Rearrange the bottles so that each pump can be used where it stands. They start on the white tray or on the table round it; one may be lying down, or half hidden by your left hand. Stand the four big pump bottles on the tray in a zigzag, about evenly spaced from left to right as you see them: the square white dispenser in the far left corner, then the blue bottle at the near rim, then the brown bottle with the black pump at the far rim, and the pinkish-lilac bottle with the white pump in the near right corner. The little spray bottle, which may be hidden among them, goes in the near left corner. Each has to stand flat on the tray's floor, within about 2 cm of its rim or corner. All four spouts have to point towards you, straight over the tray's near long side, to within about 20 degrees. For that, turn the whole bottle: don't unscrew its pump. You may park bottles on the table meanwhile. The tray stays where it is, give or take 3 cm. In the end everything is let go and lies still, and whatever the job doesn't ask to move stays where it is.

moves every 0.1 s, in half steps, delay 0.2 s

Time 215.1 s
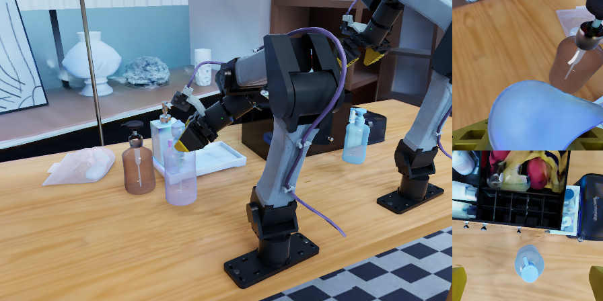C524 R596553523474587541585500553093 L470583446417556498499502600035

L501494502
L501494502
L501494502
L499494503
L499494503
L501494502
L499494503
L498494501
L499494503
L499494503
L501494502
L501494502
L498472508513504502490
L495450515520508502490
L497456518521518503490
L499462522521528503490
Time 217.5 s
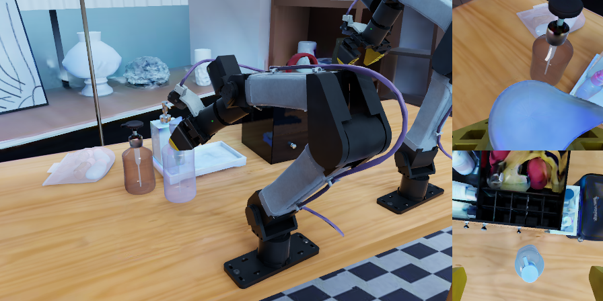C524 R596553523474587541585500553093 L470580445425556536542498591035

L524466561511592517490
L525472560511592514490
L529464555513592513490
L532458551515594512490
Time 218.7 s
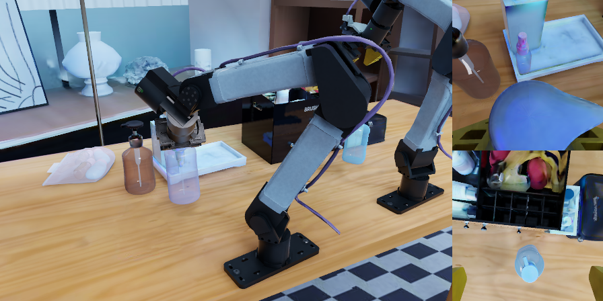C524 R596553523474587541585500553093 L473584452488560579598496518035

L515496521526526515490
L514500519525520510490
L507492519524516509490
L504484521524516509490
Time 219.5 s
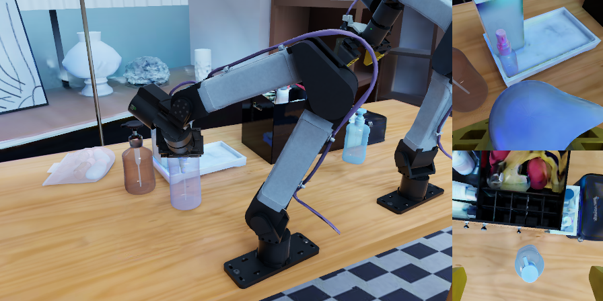C524 R596553523474587541585500553093 L474588453495557582600500506035

L516492507510508496490
L516492507510508496490
L516492507510508496490
L516492507510508496490
L516492507510508496490
L516492507510508496490
L516492507510508496490
L513492506507506496490
L509492504505504497490
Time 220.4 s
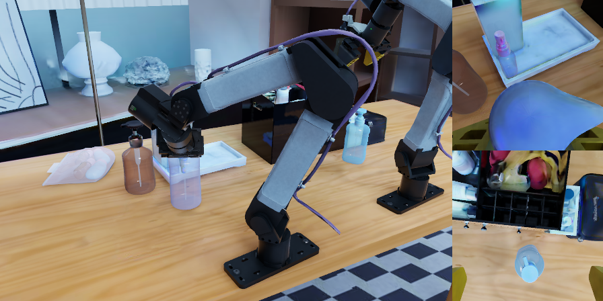C524 R596553523474587541585500553093 L475588453496556583600500505035

L507492503
L505492504
L505492504
L505492504
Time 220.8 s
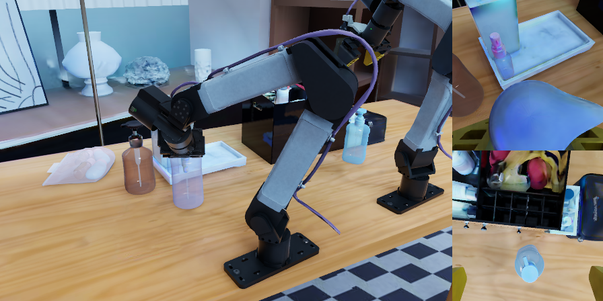C524 R596553523474587541585500553093 L476588453498555584600499504035

L505492504
L505492504
L505492504
L504492502
L502494503
L499494503
L499494503
L498494504
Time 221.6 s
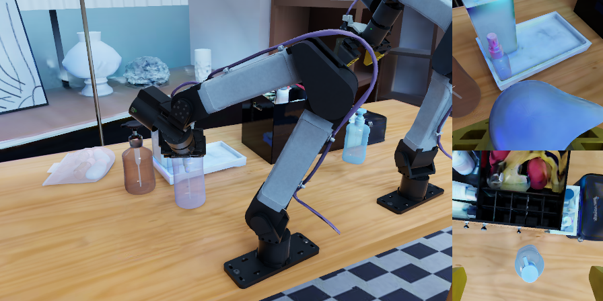C524 R596553523474587541585500553093 L476588453499554584600498503035

L498494504502500503528
L497494502502500503528
L497494502502500503525
L497494502
L497494502
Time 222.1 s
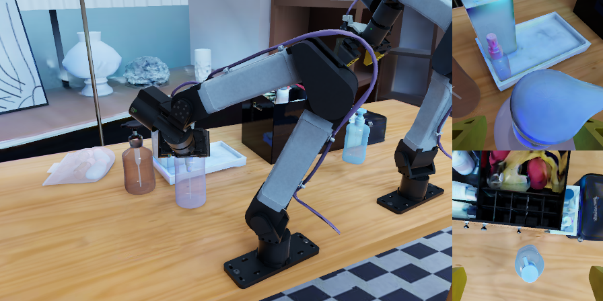C524 R596553523474587541585500553093 L476588454499554584600497503062

L497494502
L496494500
L493492488496496505500
L491490475488492507500
L496474467493494507500
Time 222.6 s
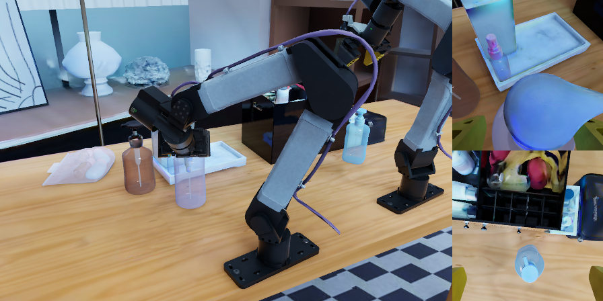C524 R596553523474587541585500553093 L477588454499554584600497503063

L497456464498498508500
L494444457501498509500
L500440451503502508500
L496452453505506504500
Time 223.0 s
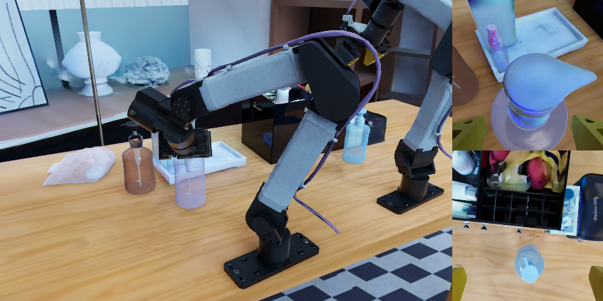C524 R596553523474587541585500553093 L477586448498556583600495506063

L494464457504510500500
L478480472508518497500
L463492483511524498500
L440492502517528501500
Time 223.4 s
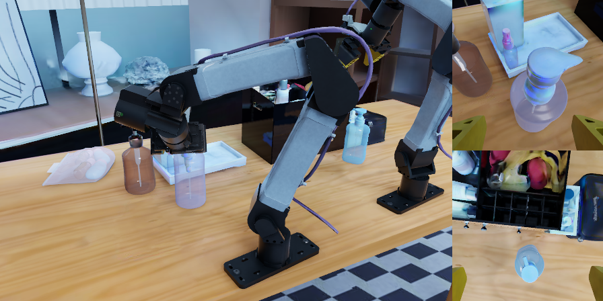C524 R596553523474587541585500553093 L473581441499555584600495505063

L424490514519528504500
L413486535523526507500
L411486550525524506500
L419486555524522504500
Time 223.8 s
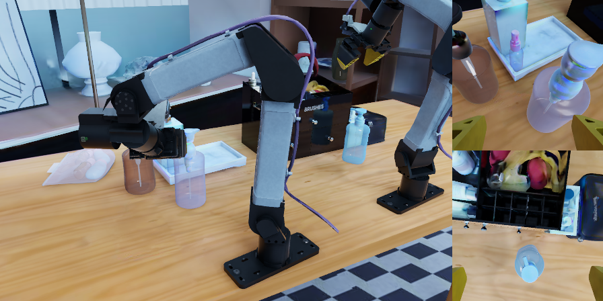C524 R596553523474587541585500553093 L461582442511548587599493492063

L426488555522520501500
L440490544520516497500
L451490538516512495500
L465492531513510494500
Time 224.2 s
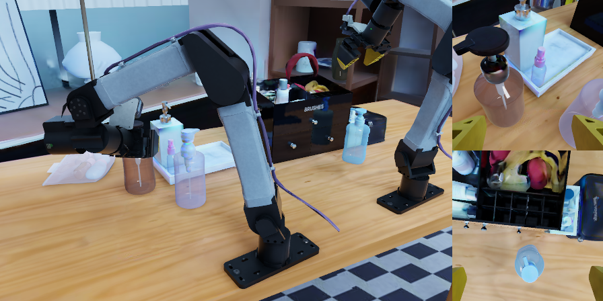C524 R596553523474587541585500553093 L446582450518540590598497481063

L475492528510508494500
L485492521507506493500
L491496515507506493500
L491504508502504496500
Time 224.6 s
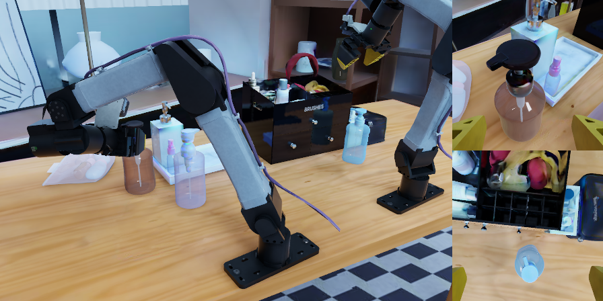C524 R596553523474587541585500553093 L441582454522535591597498478063

L488514500498502501500
L493512500
L493510500
L494510501
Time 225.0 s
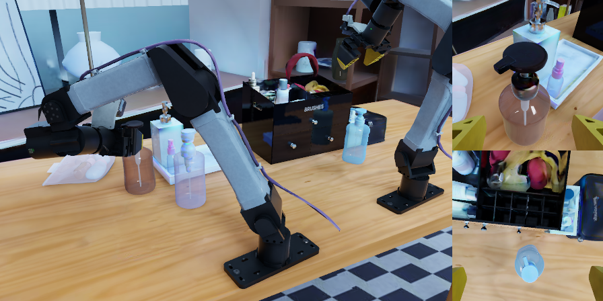C524 R596553523474587541585500553093 L440582454523533591597498477063

L493510500
L494510501
L493510500
L494510501
L494510501
L494510501
L493510500
L493510500
L493510500
L493508500
L493508500
L496508500
L497506499
L497504499
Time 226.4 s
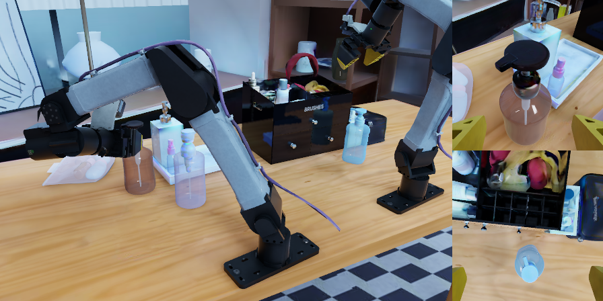C524 R596553523474587541585500553093 L439583454523533591597497477063

L492514510495502503500
L489522521494506506500
L501536535492508503500
L511550545491508496500
L518536548492506498500
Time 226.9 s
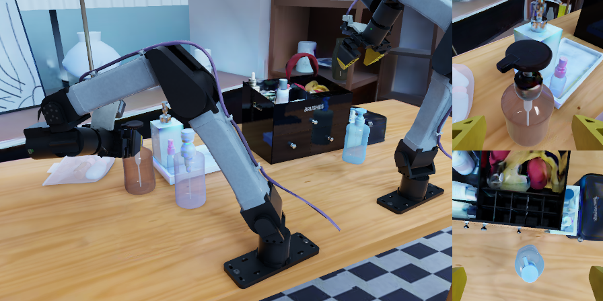C524 R596553523474587541585500553093 L439584457524534591597500475063

L519524545494502501500
L511516540495498503500
L506508536497496507500
L503496531496496509500
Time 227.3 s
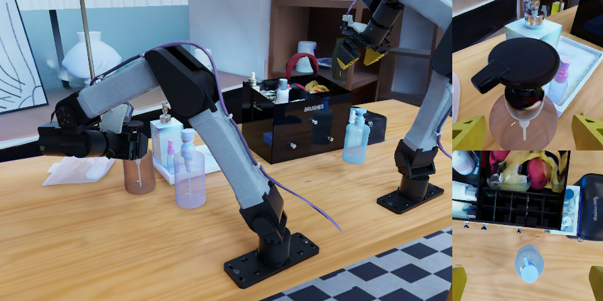C524 R596553523474587541585500553093 L442590465529534589596496471063

L500486526497496511500
L500484519497496511500
L500486512499496510500
L501486506498496508500
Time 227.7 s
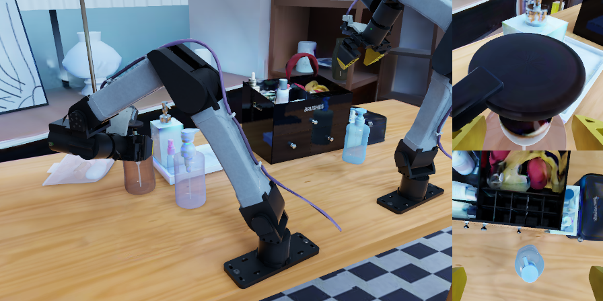C524 R596553523474587541585500553093 L443592469528534590596497471063

L499484503496498509500
L498480501498498508500
L499478498500498504500
L499478498
